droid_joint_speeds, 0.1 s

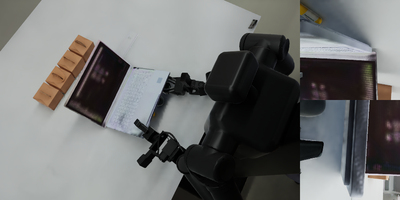R joints 30 -21 26 -106 -8 -4 -16, 312 -105 20, 90 25 -36, 27 -96 0, 50. L joints 46 22 -11 -142 107 -13 30, 294 159 132, 79 -28 -54, 58 8 81, 63. Camera 135 360 1325, 14 -26 -95, -87 -48 0

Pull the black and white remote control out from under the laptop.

[0.00, 0.00, -0.01, 0.01, 0.00, -0.02, -0.01, 0.93, 0.00, 0.00, 0.00, 0.00, 0.00, 0.00, 0.00, 0.42]
